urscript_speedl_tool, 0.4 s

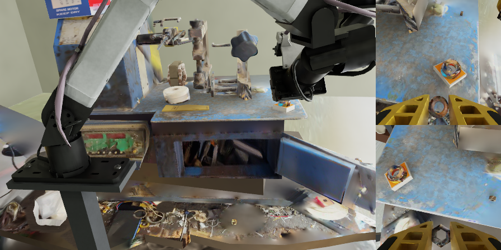R 300 220 780, -73 68 -7, -5 5 100, 14. L 201 219 644, -1 57 82, 100 0 2, 16. Camera 545, -4 40 92, 100 9 0

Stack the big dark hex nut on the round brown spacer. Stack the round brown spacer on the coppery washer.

speedl(in_tool([-0.004, -0.004, -0.008, 0.00, -0.02, 0.00]), a=5) # right
rq_move(231) # right
speedl(in_tool([0.018, 0.020, 0.026, 0.02, 0.00, 0.00]), a=5) # left
rq_move(225) # left
